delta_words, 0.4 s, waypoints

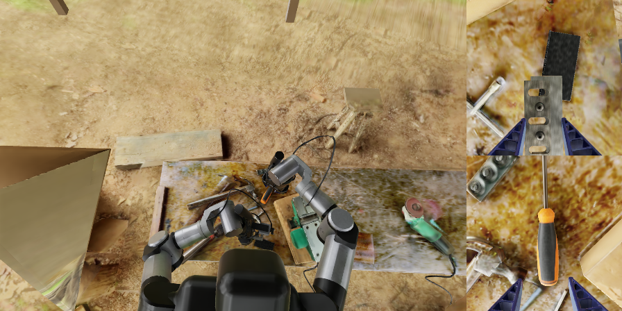R 184 1227 407, -4 99 13, 85 11 -51, 44. L 97 1252 202, 42 90 -8, -18 0 -98, 35. Camera 1327, 1 91 43, 100 -1 0

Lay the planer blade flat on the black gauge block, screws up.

R right 0 open 1 L right 12 near 10 cw 6 close 35
